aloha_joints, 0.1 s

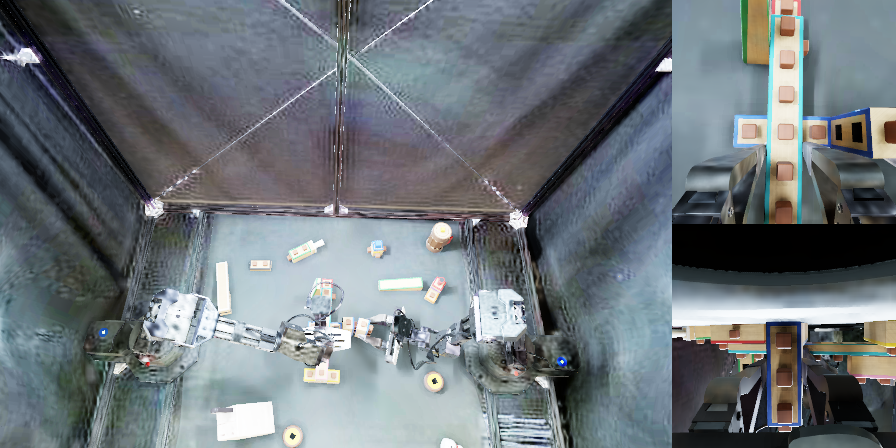R joints -3 20 66 10 -72 0, 50 -92 48, 21 94 -26, -97 22 2, 31. L joints -6 24 6 29 62 -113, 38 25 48, 43 -6 -90, 1 -100 7, 31. Camera -220 6 1246, 44 0 -90, 3 -100 2
[-0.102, 0.411, 0.108, 0.504, 1.086, -1.964, 0.51, -0.052, 0.351, 1.143, 0.180, -1.259, 0.009, 0.51]

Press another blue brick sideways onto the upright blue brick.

[-0.103, 0.420, 0.108, 0.490, 1.084, -1.950, 0.00, -0.132, 0.351, 1.129, 0.115, -1.255, -0.017, 0.00]
